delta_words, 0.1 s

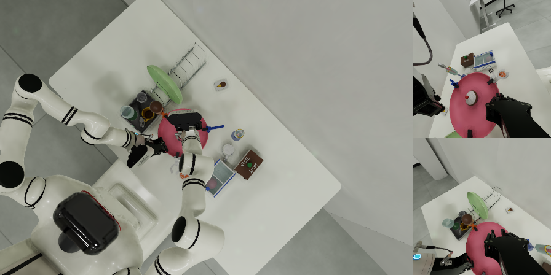R -51 1144 145, -9 87 48, 99 5 9, 26. L -146 1233 41, 56 82 -15, -68 36 -64, 4. Camera 1354, 1 100 7, 100 -1 0

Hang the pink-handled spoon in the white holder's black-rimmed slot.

R right 31 up 8 near 6 tipnear 1 cw 9 close 1 L right 0 tipaway 0 close 4
